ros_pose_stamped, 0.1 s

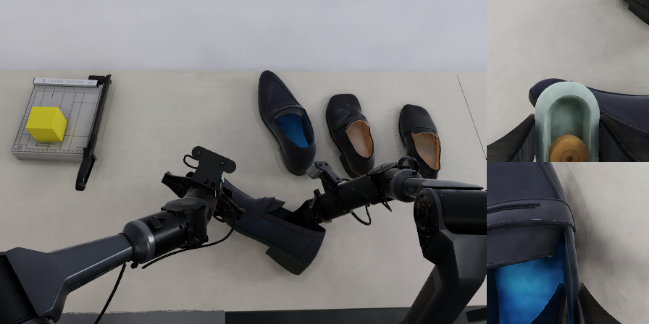R 273 -146 48, -11 79 -60, 41 -51 -75, 6. L 318 32 132, 61 -13 -78, -42 -89 -18, 42. Camera -11 3 859, 47 -5 -88, -4 -100 4
right_pose: {position: {x: 0.2728, y: -0.1461, z: 0.0477}, orientation: {x: -0.868, y: -0.215, z: -0.046, w: 0.445}}
right_gripper: {position: 0.0063}
left_pose: {position: {x: 0.3181, y: 0.0321, z: 0.1318}, orientation: {x: -0.913, y: 0.237, z: -0.332, w: 0.014}}
left_gripper: {position: 0.0424}

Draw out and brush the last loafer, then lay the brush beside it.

right_pose: {position: {x: 0.2726, y: -0.1466, z: 0.0480}, orientation: {x: -0.869, y: -0.212, z: -0.045, w: 0.445}}
right_gripper: {position: 0.0000}
left_pose: {position: {x: 0.3381, y: 0.0486, z: 0.1244}, orientation: {x: -0.924, y: 0.218, z: -0.313, w: 0.010}}
left_gripper: {position: 0.0001}
